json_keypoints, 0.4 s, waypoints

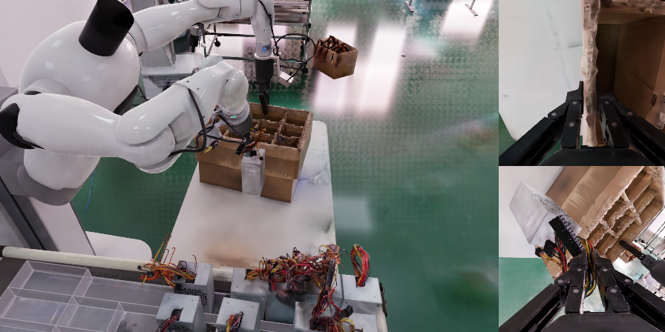R 365 157 394, -3 65 -76, -55 62 55, 7. L 378 557 246, 7 0 -100, -12 -99 -1, 12. Camera 541 -732 1029, -14 75 -64, 98 18 0
{"right": {"points": [368.1, 79.6, 485.2, 372.2, 148.5, 386.0, 356.9, 165.7, 401.1]}, "left": {"points": [370.1, 556.6, 366.1, 376.1, 540.6, 246.2, 379.9, 572.8, 246.5]}}

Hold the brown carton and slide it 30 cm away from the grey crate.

{"right": {"points": [358.0, 100.2, 431.8, 355.2, 176.7, 338.9, 341.0, 186.2, 349.3]}, "left": {"points": [370.2, 556.5, 366.0, 376.8, 546.9, 246.2, 379.2, 566.7, 246.4]}}
